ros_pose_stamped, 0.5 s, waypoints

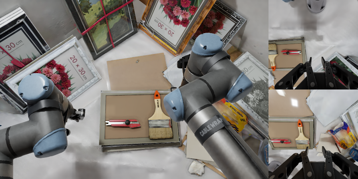R 493 -90 202, -21 -3 -98, 17 -99 -1, 55. L 367 336 213, 0 0 -100, -12 99 0, 42. Camera 210 77 972, 38 5 -93, 13 -99 0
right_pose: {position: {x: 0.4928, y: -0.0899, z: 0.2022}, orientation: {x: 0.990, y: 0.086, z: -0.108, w: 0.006}}
right_gripper: {position: 0.0550}
left_pose: {position: {x: 0.3672, y: 0.3362, z: 0.2134}, orientation: {x: -0.062, y: 0.998, z: 0.001, w: 0.001}}
left_gripper: {position: 0.0415}

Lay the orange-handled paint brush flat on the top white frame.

right_pose: {position: {x: 0.4925, y: -0.0949, z: 0.2064}, orientation: {x: 0.991, y: 0.086, z: -0.107, w: 0.006}}
right_gripper: {position: 0.0552}
left_pose: {position: {x: 0.3671, y: 0.3361, z: 0.2133}, orientation: {x: -0.062, y: 0.998, z: 0.001, w: 0.001}}
